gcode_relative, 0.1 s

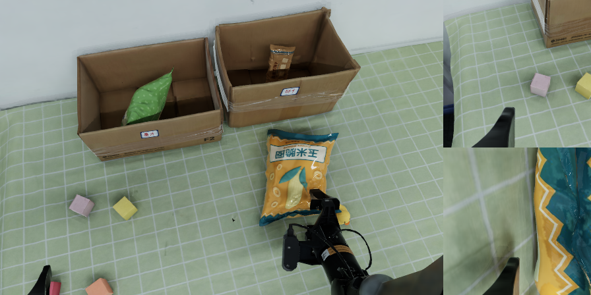R 271 -222 55, 76 -10 -64, 64 -6 77, 87. L 209 286 268, 80 -4 -60, -14 -98 -11, 89. Camera 135 4 755, 41 -7 -91, -16 -99 0

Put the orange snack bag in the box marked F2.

T1 G91 G1 X3.5 Y-0.7 Z-2.5 A0.0 B0.0 C0.0 S86.7
T2 G91 G1 X0.0 Y0.0 Z0.0 A0.0 B0.0 C0.0 S90.1
